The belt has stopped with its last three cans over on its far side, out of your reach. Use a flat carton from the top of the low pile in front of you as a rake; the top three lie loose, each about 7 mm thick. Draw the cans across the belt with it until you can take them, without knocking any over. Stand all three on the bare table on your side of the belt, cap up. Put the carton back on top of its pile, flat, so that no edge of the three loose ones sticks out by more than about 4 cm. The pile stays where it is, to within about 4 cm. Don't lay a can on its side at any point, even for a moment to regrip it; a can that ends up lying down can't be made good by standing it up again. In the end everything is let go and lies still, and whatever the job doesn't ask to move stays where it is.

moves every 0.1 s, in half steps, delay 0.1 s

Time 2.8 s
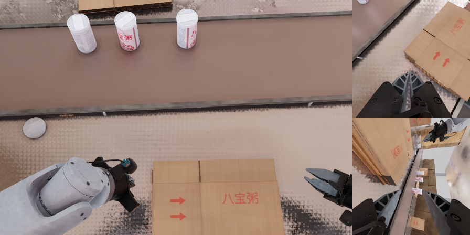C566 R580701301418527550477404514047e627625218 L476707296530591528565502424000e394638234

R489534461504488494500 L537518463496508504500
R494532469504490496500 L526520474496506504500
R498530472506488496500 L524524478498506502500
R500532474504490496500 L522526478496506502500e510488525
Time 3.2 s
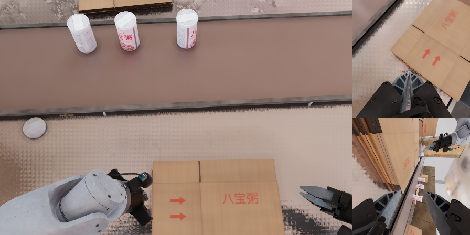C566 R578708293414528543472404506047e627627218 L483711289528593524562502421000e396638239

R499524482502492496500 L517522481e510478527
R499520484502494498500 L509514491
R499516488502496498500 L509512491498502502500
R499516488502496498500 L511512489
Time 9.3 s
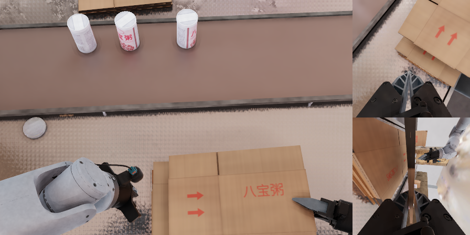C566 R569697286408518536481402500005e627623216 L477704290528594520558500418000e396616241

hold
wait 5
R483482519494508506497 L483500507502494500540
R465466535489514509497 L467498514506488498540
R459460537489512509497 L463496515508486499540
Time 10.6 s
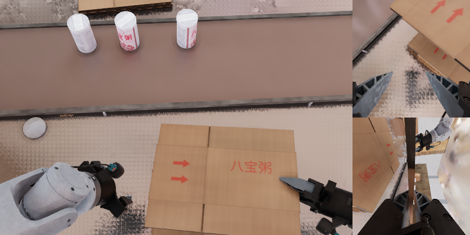C566 R559687297413515547491401514005e627619215 L467703294527592530568504427077e391617231

R459458541487516507497 L461496517508486499500
R459456537491514509497 L465496515508486497500
R459458537489514509497 L461496517508484497500
R459460543485518511497 L454494519510482497500
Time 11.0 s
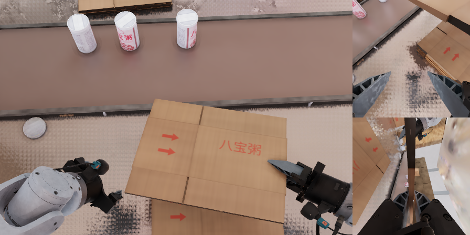C566 R552679305418514556499403524005e627618215 L460703297525589537575507434082e389618224

R466468527491512509497 L465496513508488497500
R466470527489512509497 L463496515508486497500
R461468537483518511497 L452494520508482497500
R451458542483518515497 L442494524510480497500
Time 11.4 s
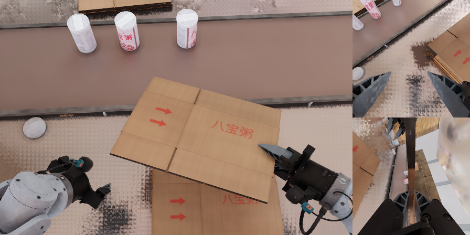C566 R545673312425515564509406533005e627620216 L452702301522586545581509443082e387621217

R449462542483516517497 L440494524512480495500
R448466544481516517497 L442494524512478495500
R447468544481514517497 L442496524510478497500
R445470544481512517497 L444496524510480497500
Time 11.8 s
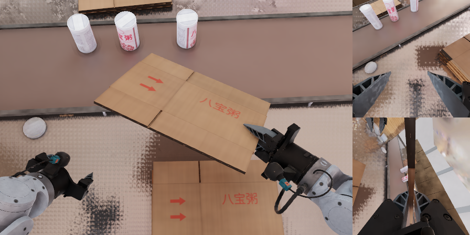C566 R536667323433519572526415546005e626628221 L439700306517581556590511458082e387624208

R442472546479512518497 L442496526512480497500
R440474548479512518497 L442498528512478497500
R442478550479510518497 L444500528510478497500
R442484550478510520497 L449500532510480497500
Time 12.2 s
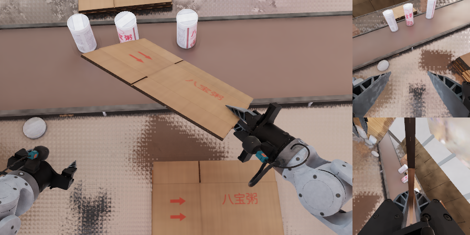C566 R527664331438523575538426555005e623638230 L429699312511576564595512471082e387626205

R444486552478510520497 L451500536510480497500
R440490550478510520497 L455502539510480497500
R442488552478510520497 L457502541510480497500
R440490550478510520497 L461504543510480497500
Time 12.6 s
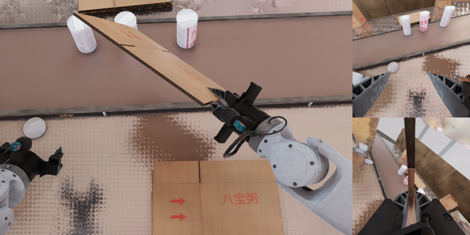C566 R516663342441529576554444563005e613650244 L418698320501569572599510488082e387625208

R442490552477510518497 L462504547510482497500
R440490550477510518497 L468506550510482499500
R442488552478510520497 L472506552510480499500
R440490550478510520497 L480506553510482497500
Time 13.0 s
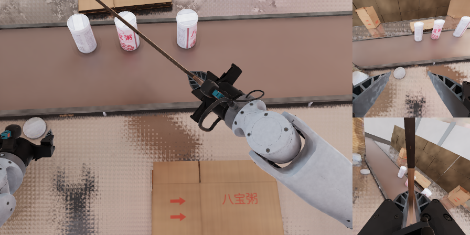C566 R507662351443534575564460566005e603656254 L412698329493564577600508502082e387623215

R442492550476510520497 L480506555510482497500
R440490550476510520497 L482506557510482499500
R442492550477510518497 L485506559510482499500
R440492550479508516497 L487508565508486499500e520514560
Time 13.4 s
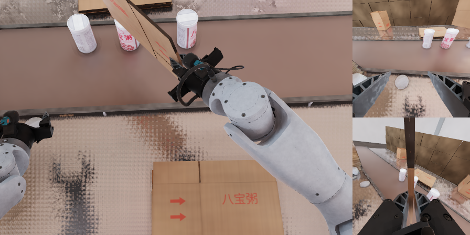C566 R497662362445539574573481565005e588659264 L407699340483558580598505517082e390621227

R440492552483506515497 L485508571508488499500e524518560
R442492550487506511497e435474541 L483508569506488498500
R455494535489504507497e456472531 L490508549504492500500
R464492529492502505497 L495502544506494498500
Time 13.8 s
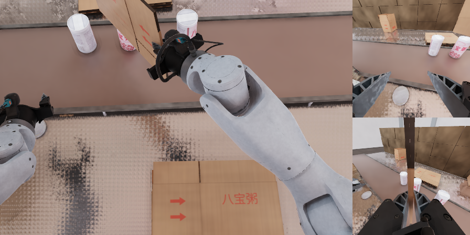C566 R487661371445543572578495563005e575657271 L403700353476554581596503526082e394623238

R468494528493504508497 L493506540504494498500
R466496523493504508497 L493504538
R473496518494502506497 L496502532502496500500
R479496516494502504497e479478514 L496502524
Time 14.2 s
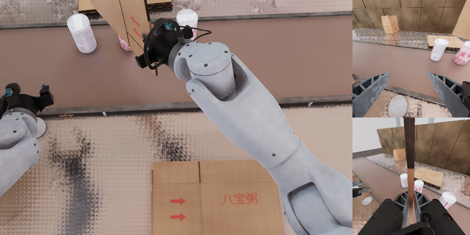C566 R481661377445544571580502560005e567654275 L401701361473552581595501531082e398625245

R483496513e485478511 L500502520504498500500
R485496513498500502497 L499502518
R485498511 L501504516502498498500
R485500509496500504497 L499502516
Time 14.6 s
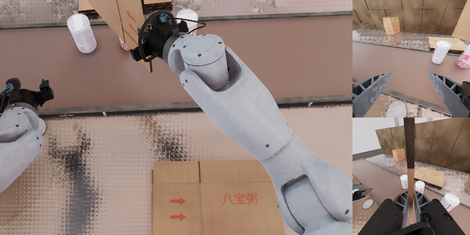C566 R479660380445545570580504560005e564651277 L400701364472551581595501532082e400626247

R485498509 L501502516502498498500
R488498505 L499500512
R492498501 L504500506
R496500500 L504500502
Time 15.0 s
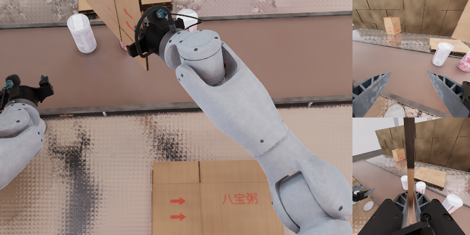C566 R477660381445546570580506559005e562650278 L400701367471550582594500534082e401627249

L504502502
L504502502
L504502502
hold
hold
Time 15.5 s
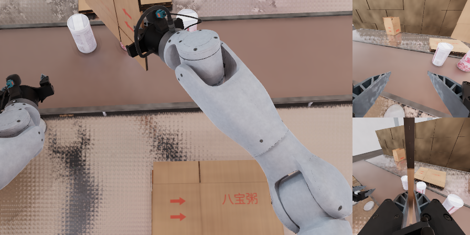C566 R476660381444546570580507560005e561650278 L400701367471550582594500534082e401627249

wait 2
R500520500
R500540500
R500568498
R502578498
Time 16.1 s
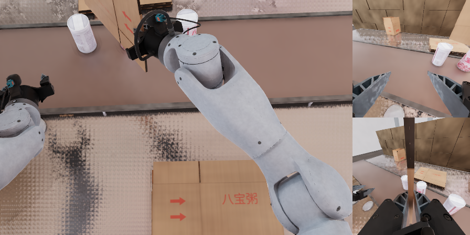C566 R476664381444545570580506560005e561651277 L400701367471550582594499534082e401627249

R502582498
R502582498
R502582496
R502582496
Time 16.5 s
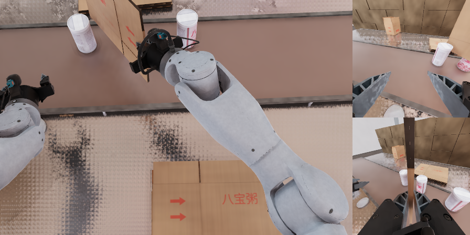C566 R476678382444545570580506560005e561656275 L400701367471550582594499533082e401627249

R495572492
R489562489
R477538482
R473522480498496500497
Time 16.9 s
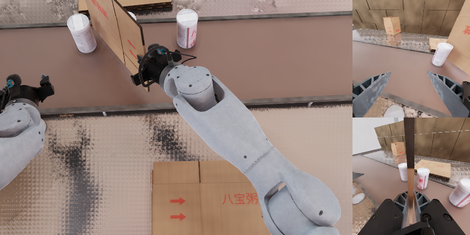C566 R475690380444545570580506560005e559659274 L400701367471550582594499533082e401627249

R475508488498486502497
R484504499498476500497
R495500510500472500497
R497496514502472500497
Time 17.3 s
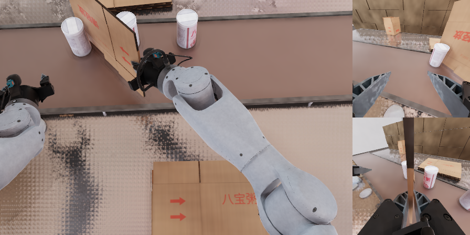C566 R471693378436545562572508569005e556657275 L400701367471550582594499533082e401627249

R493498508500476498497
R486496501500480498497
R477496486500482500497
R474496478500486500497
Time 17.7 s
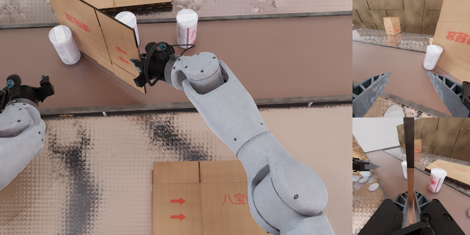C566 R469693379426545550559507580005e550650278 L400701367471550582594499533082e401627249

R474498474500488500497
R474500472500486500497
R472500468500486500497
R474500468500488500497
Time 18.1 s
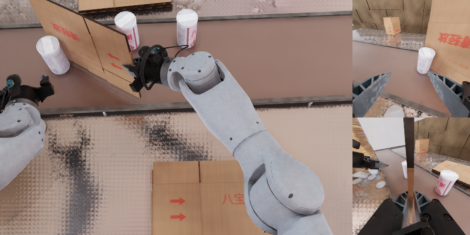C566 R464692374422546543551507586005e549649278 L400701367471550582594499533082e401627249

R475500462500490500497
R477506458498492500497
R476506452
R476506448
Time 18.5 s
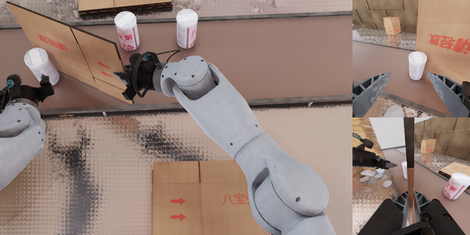C566 R459692367420546538546506589005e552651277 L400701367471550582594499533082e401627249

R481504454
R487502465498502502497
R501490486498512502497
R510480499498518502497
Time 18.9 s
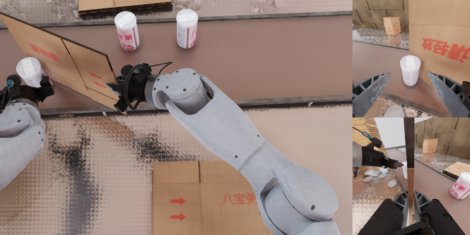C566 R455691360420546540547506588005e557655275 L400701367471550582594499533082e401627249

R531456512500514500497
R547438520500508500497
R560426533500508500497
R562424535500508500497
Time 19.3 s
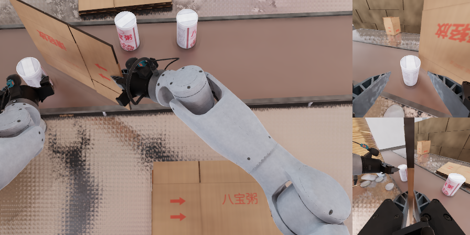C566 R461682362424546546554507584005e563655275 L400701367471550582594499533082e401627249

R560426533502508500497
R560426531502508502497
R560436531500508502497
R562444533500508500497
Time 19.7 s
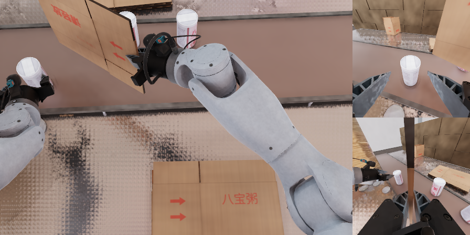C566 R473668368426545550559507581005e569650276 L400701367471550582594499533082e401627249

R562460531500508500497
R562472533500508500497
R564488533500508500497
R564490533500508500497
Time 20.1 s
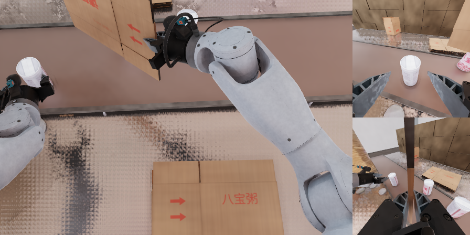C566 R485661374428545553562507578005e574646277 L400701367471550582594499533082e401627249

R566494533500510500497
R566494533500510500497
R568496533500506500497
R571496538500506500497
